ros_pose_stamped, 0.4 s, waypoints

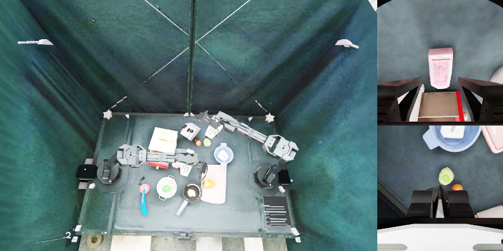R 217 -144 151, 0 -1 -100, -82 57 0, 0. L 55 41 51, 9 32 -94, -97 24 -1, 51. Camera -239 21 1207, 43 -1 -90, 3 -100 3
right_pose: {position: {x: 0.2172, y: -0.1437, z: 0.1513}, orientation: {x: 0.465, y: -0.885, z: 0.002, w: 0.003}}
right_gripper: {position: 0.0000}
left_pose: {position: {x: 0.0554, y: 0.0414, z: 0.0509}, orientation: {x: -0.606, y: 0.777, z: 0.101, w: 0.136}}
left_gripper: {position: 0.0514}

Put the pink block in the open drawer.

right_pose: {position: {x: 0.2174, y: -0.1439, z: 0.1512}, orientation: {x: 0.465, y: -0.885, z: 0.002, w: 0.003}}
left_pose: {position: {x: 0.0559, y: 0.0396, z: 0.0144}, orientation: {x: -0.609, y: 0.775, z: 0.103, w: 0.138}}
left_gripper: {position: 0.0519}
